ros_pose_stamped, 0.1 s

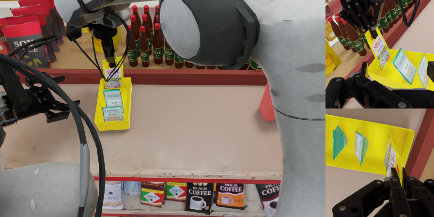R 534 203 159, -4 -1 -100, 97 24 -4, 8. L 391 297 179, 67 -67 -31, -74 -58 -34, 88. Camera -106 3 716, 62 3 -78, 3 -100 -2
right_pose: {position: {x: 0.5340, y: 0.2029, z: 0.1591}, orientation: {x: -0.615, y: -0.788, z: 0.017, w: 0.014}}
right_gripper: {position: 0.0075}
left_pose: {position: {x: 0.3907, y: 0.2971, z: 0.1786}, orientation: {x: 0.680, y: -0.441, z: 0.573, w: 0.124}}
left_gripper: {position: 0.0876}

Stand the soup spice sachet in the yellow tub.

right_pose: {position: {x: 0.5328, y: 0.2035, z: 0.1458}, orientation: {x: -0.615, y: -0.788, z: 0.016, w: 0.014}}
right_gripper: {position: 0.0000}
left_pose: {position: {x: 0.3907, y: 0.2971, z: 0.1785}, orientation: {x: 0.680, y: -0.441, z: 0.573, w: 0.124}}
